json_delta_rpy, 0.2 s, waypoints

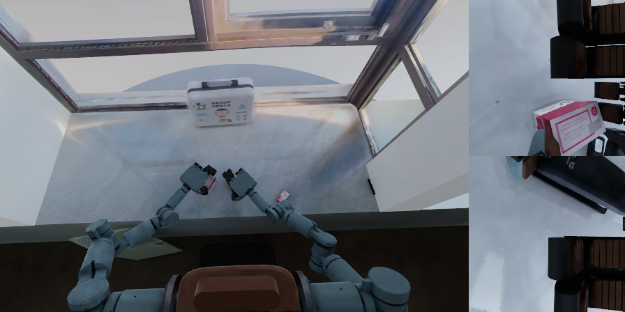R 498 -12 29, 7 -18 -98, -97 -25 -3, 116, tips -69 -50 120, -115 -188 105, -85 -192 107, -14 -82 62, 5 -92 53. L 520 146 67, 6 3 -100, 95 -30 5, 62, tips -73 72 109, -86 148 116, -60 153 113, -12 83 62, 8 92 54. Camera 77 -5 1244, 44 0 -90, -3 -100 -2

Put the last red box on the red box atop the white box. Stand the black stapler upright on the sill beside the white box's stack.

{"right": {"position": {"x": 0.9, "y": 0.3, "z": -1.5}, "rotation": {"roll": -0.5, "pitch": -0.3, "yaw": 0.0}, "grip": 0.75, "index": {"index_x": 0.1, "index_y": 0.2, "index_z": 0.1}, "middle": {"middle_x": 0.0, "middle_y": -0.1, "middle_z": 0.0}, "ring": {"ring_x": 0.0, "ring_y": 0.2, "ring_z": -0.4}, "little": {"little_x": 0.0, "little_y": 0.0, "little_z": 0.1}}, "left": {"position": {"x": 0.1, "y": 0.1, "z": 0.0}, "grip": 0.41, "thumb": {"thumb_x": 0.4, "thumb_y": 0.7, "thumb_z": -0.5}, "index": {"index_x": -0.2, "index_y": 0.4, "index_z": 0.0}, "ring": {"ring_x": 0.0, "ring_y": -0.2, "ring_z": -0.4}}}
